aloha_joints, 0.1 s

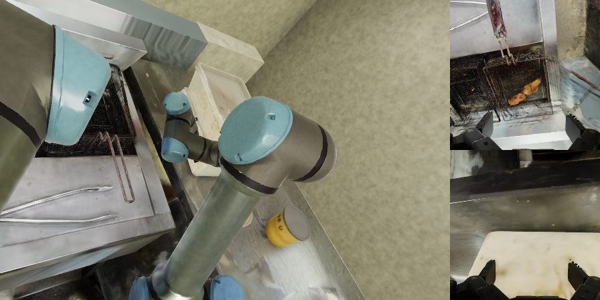R joints 83 -65 119 -159 -132 69, 546 -360 76, 11 -68 -73, 99 15 0, 88. L joints 73 -126 112 -104 -82 -15, 380 311 418, 47 1 -88, -3 100 0, 88. Camera -49 207 776, 53 -61 -58, -23 -77 60
[1.278, -2.194, 1.963, -1.821, -1.434, -0.270, 1.00, 1.440, -1.134, 2.070, -2.769, -2.299, 1.205, 1.00]

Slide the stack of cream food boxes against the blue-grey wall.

[1.278, -2.194, 1.963, -1.821, -1.434, -0.270, 1.00, 1.404, -1.137, 2.108, -2.871, -2.276, 1.101, 1.00]
